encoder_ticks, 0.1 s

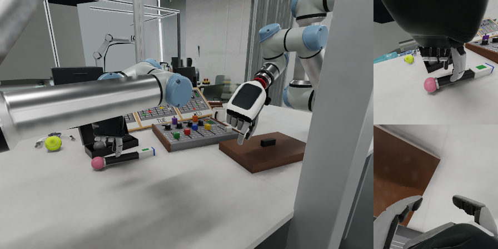R joints 1 -51 133 -246 -98 188, 83 -4 121, 14 3 -99, -25 97 0, 48, tips 29 100 208, 31 161 208, 11 102 144, -14 105 142, -31 108 141. L joints -10 -99 -130 70 40 86, 389 379 51, 0 3 -100, 100 -5 0, 46, tips -31 93 213, -34 151 214, -14 98 148, 10 103 143, 26 109 141. Camera -361 557 398, 78 -54 -31, -57 -82 0
2060,1472,3561,-753,929,4182,48,29,100,208,31,161,208,11,102,144,-14,105,142,-31,108,141,1936,922,573,2848,2507,3023,46,-31,93,213,-34,151,214,-14,98,148,10,103,143,26,109,141

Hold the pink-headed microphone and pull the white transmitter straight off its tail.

2060,1472,3561,-753,929,4182,53,29,100,208,30,160,208,11,102,144,-14,105,142,-31,108,141,1939,925,592,2828,2505,3022,53,-31,93,213,-34,151,214,-14,98,148,10,103,143,26,109,141
